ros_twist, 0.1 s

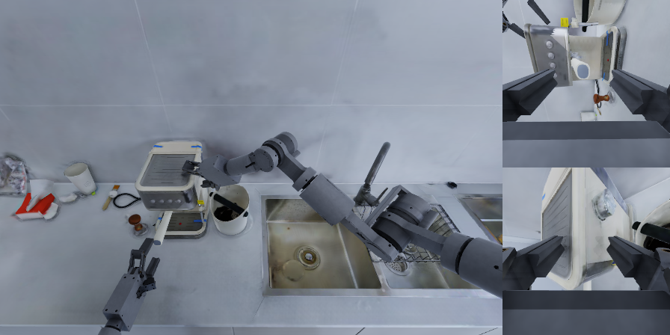R 663 188 423, 45 64 -63, 0 -70 -71, 63. L 470 297 312, 98 -9 -17, -17 1 -99, 74. Base. Camera 105 2 988, 73 0 -68, 0 -100 0

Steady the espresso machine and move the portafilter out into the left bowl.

right_twist: {linear: {x: -0.001, y: 0.004, z: 0.004}, angular: {x: 0.00, y: 0.00, z: 0.00}}
right_gripper: {position: 0.066}
left_twist: {linear: {x: 0.000, y: 0.000, z: 0.000}, angular: {x: 0.00, y: 0.00, z: 0.00}}
left_gripper: {position: 0.074}
cmd_vel: {linear: {x: 0.000, y: 0.000}, angular: {z: 0.00}}
